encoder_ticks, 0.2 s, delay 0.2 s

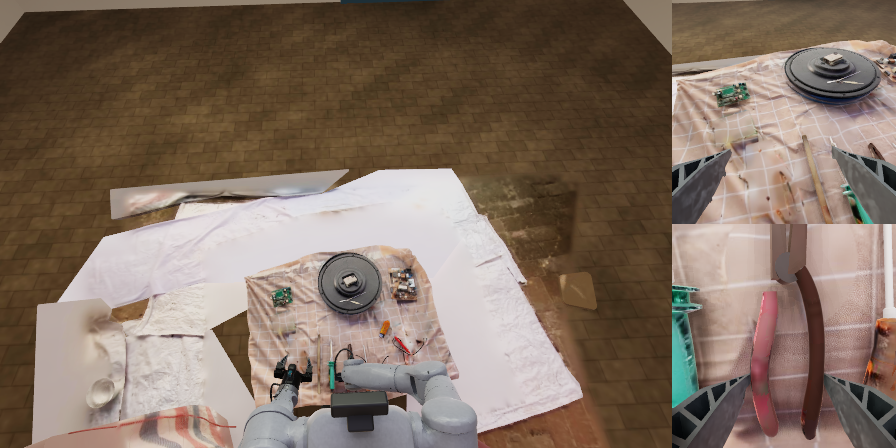R joints -65 -77 -9 -63 112 8 -50, 173 -15 22, 2 0 -100, -1 -100 0, 56. L joints 133 -52 -67 -106 -27 -3 21, 238 196 196, 78 -12 -62, -15 -99 0, 83. Camera 58 39 1578, 49 -1 -87, -4 -100 -1
1303,1173,1951,1330,3322,2134,1484,56,3567,1451,1286,845,1745,2014,2289,83

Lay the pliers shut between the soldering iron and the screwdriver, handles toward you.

1300,1166,1951,1344,3324,2139,1490,67,3567,1451,1286,845,1745,2014,2289,83
